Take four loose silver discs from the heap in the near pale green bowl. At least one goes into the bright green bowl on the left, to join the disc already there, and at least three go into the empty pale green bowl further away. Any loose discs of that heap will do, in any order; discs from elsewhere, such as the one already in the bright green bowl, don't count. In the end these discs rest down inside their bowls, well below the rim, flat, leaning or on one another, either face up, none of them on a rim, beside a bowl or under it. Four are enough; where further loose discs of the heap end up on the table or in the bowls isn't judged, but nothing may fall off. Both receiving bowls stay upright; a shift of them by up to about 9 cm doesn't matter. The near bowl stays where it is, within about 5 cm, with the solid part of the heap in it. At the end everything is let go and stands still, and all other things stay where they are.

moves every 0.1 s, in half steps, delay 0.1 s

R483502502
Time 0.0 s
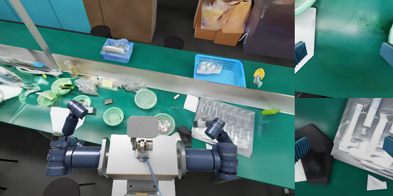C558 R606792368498595532600503498092e637772317 L396793394501596527600499497092e374772336

R467500508497500500500
R429504514494496498500e472484561
R400506520492494497500e456478579
R388504523491494498500
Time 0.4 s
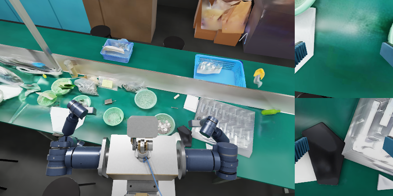C558 R589794371499597526600502500092e629770327 L396793394501596527600499497092e375772336

R379506524491494498500
R379506522491494498500e423472572
R379504522491494498500e430462570
R394504521491494498500
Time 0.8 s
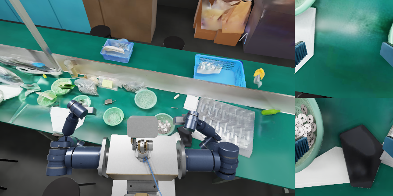C558 R567797375500598519600500503092e615767339 L396793394501596527600499497092e374772336

R408502519493496500500
R438500513
R464498508498498499500e486474525
R482498504e503478520
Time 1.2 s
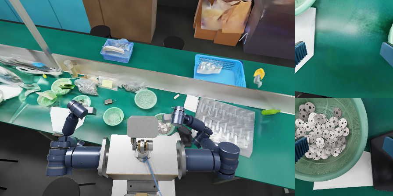C558 R552798377499599514600500506092e604762346 L396793394501596527600499497092e374772336

R496496505
R500496503
R499496502
R499496502
R499496502
R500496503
R500496503
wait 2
R485506504497500500500
R474514505493500500500
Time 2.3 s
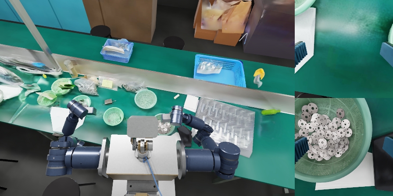C558 R551798378500599514600499505092e603760348 L396793394501596527600499497092e374772336

R455522506487500500500
R443530510484500501500
R456522509488500499500
R471512506493500500500
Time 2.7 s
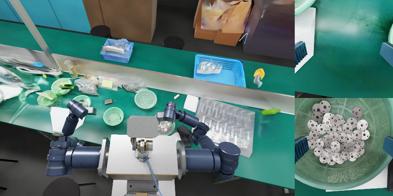C558 R542803380501600504600499505092e597758350 L396793394501596527600499497092e374772336

R486504502
hold
hold
hold
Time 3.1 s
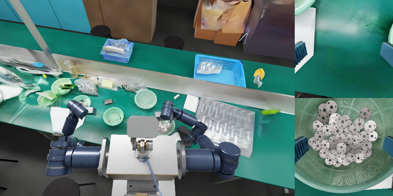C558 R540804380500600502600500505092e594757351 L396793394501596527600499497092e374772336

R500500503500510500460
R499502504498522499460
R498506509497544498460
R496506512497562498475
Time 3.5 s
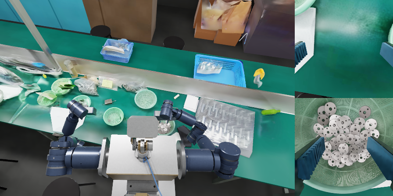C558 R540805381501600501599499485036e592757350 L396793394501596527600499497092e374772336

R496506512497568498491
R496508512497572498500
R496508512497570498500
R496508512496568499500
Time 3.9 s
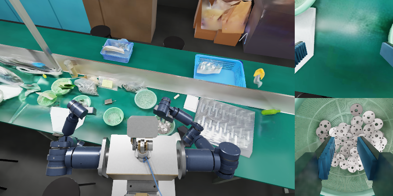C558 R539806384503600498576496436027e587757349 L396793394501596527600499497092e374772336

R498506509497556500500
R498504506498544499500
R498522503498524499500
R499538502500506500500
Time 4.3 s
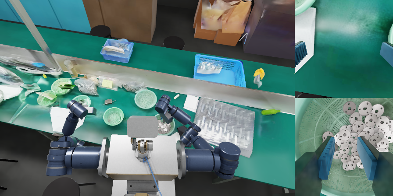C558 R538810386502600495551495414027e584758348 L396793394501596527600499497092e374772336

R503538500
R501532498
R500518500
hold
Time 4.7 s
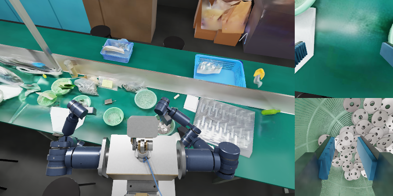C558 R538815385502600495550495414027e584760346 L396793394501596527600499497092e374772336

hold
hold
R504510501
R510520500
R506516499
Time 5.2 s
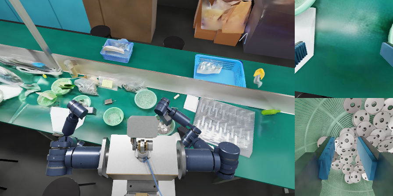C558 R539817386502600495550495414027e585761346 L396793394501596527600499497092e374772336

R501510498
R500508500
R500506500
hold
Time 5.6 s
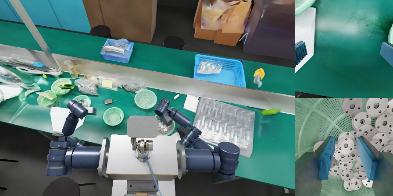C558 R539819386502600495550495414027e585762345 L396793394501596527600499497092e374772336

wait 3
R500502500
R500504500
R500502500500500500491
R500500500500500500491
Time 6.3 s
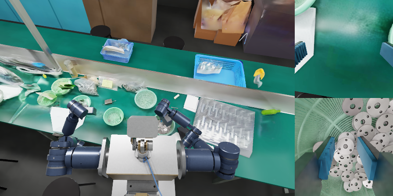C558 R539819386502600495551495414021e586762345 L396793394501596527600499497092e374772336

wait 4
R500498500
R500496500
R500482500
R500468500
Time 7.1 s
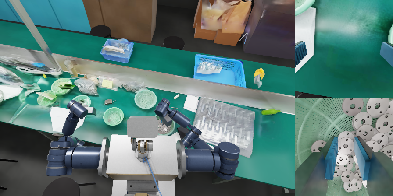C558 R540818385503600495550494414020e585761345 L396793394501596527600499497092e374772336

R499460502
R500458500
R500476500
R497496500
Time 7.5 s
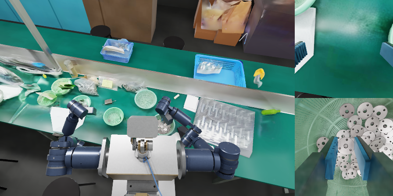C558 R540811386503600495550494414020e585760347 L396793394501596527600499497092e374772336

R498500499
hold
hold
R499488502500494500500
R498476506500486500500
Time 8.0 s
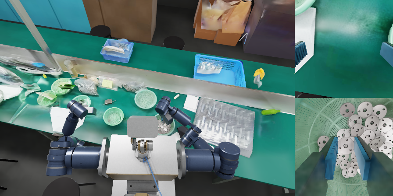C558 R540810386503600495552494415020e585758348 L396793394501596527600499497092e374772336

R493456512500470500500
R487440518500456503500
R481448528502454504500
R478464533502456501500
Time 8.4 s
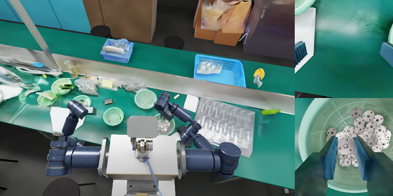C558 R538800389503600496574495433020e583751353 L396793394501596527600499497092e374772336

R467478548502450501500
R459488562503442502500
R455494566503442502500
R453498570503444502500
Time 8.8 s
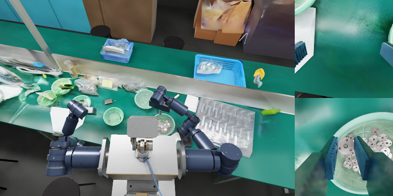C558 R528798404502600499597497477020e576738358 L396793394501596527600499497092e374772336

R451496568514446505500
R454496565526448509500
R458502563527448510500
R459504562526448509500
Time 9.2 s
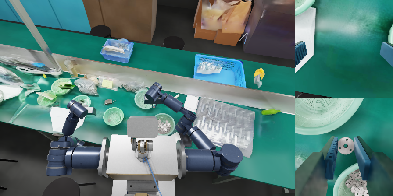C558 R518797418493599515598504520020e572734358 L396793394501596527600499497092e374772336

R466514552524456508500
R470524543522460507500
R474550538519470504500
R475570536516480505500
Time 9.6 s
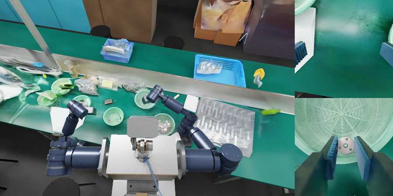C558 R512803427483595527590503544020e573737357 L396793394501596527600499497092e374772336

R481572526513484502500
R486568519512488501500
R490546513509492502500
R494528505504496501500
